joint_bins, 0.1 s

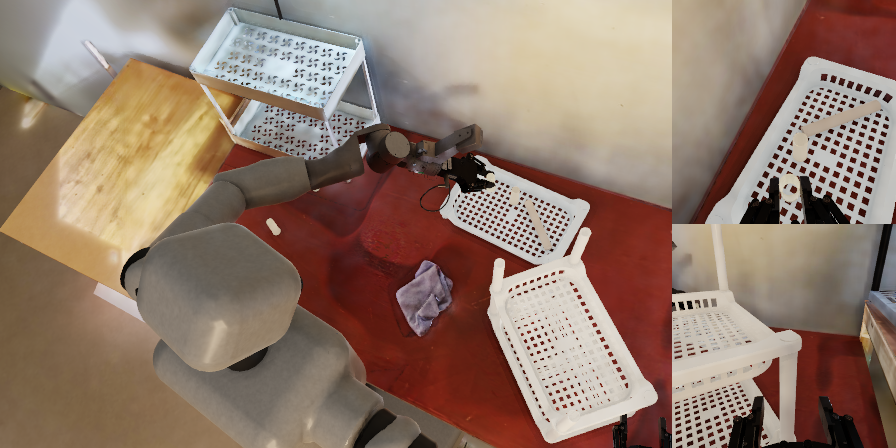R joints -54 44 36 -77 62 -31 60, 282 -518 125, 91 40 -9, 41 -91 0, 52. L joints -56 19 69 -64 -42 28 -20, 600 -53 85, 44 -67 -60, -86 -51 -5, 19. Camera 0 -347 1240, 25 41 -88, 57 -80 -20

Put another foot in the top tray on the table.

128 128 128 128 128 128 128 189 130 125 125 131 128 130 131 53
